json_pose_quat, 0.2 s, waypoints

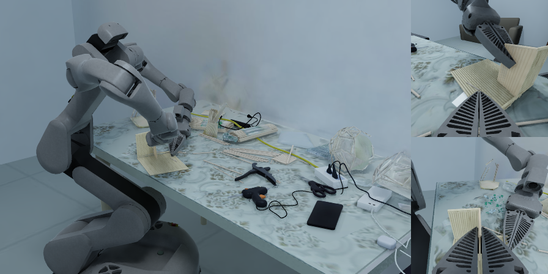R 130 95 81, -51 70 -50, 78 62 8, 5. L 189 149 19, 13 -86 -49, -99 -15 -1, 0. Camera 970 -1610 792, -32 88 -34, 94 34 0
{"right": {"position": [0.130, 0.095, 0.081], "rotation": [0.437, -0.357, -0.788, -0.246], "gripper": 0.005}, "left": {"position": [0.189, 0.149, 0.019], "rotation": [0.329, 0.651, -0.565, 0.385], "gripper": 0.000}}

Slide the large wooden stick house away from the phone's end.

{"right": {"position": [0.132, 0.091, 0.081], "rotation": [0.440, -0.349, -0.790, -0.246], "gripper": 0.000}, "left": {"position": [0.188, 0.151, 0.016], "rotation": [0.328, 0.654, -0.565, 0.383]}}
